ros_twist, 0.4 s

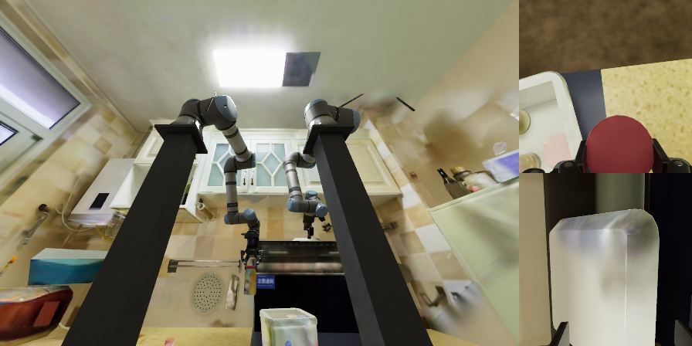R 656 -354 524, 76 0 -65, -65 0 -76, 87. L 515 27 322, -42 4 -91, 11 99 0, 54. Camera -459 -25 305, 83 1 55, 0 -100 0

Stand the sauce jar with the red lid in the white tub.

right_twist: {linear: {x: 0.000, y: 0.000, z: 0.000}, angular: {x: 0.00, y: 0.00, z: 0.00}}
right_gripper: {position: 0.088}
left_twist: {linear: {x: -0.084, y: -0.221, z: -0.040}, angular: {x: 0.01, y: 0.02, z: -0.65}}
left_gripper: {position: 0.013}
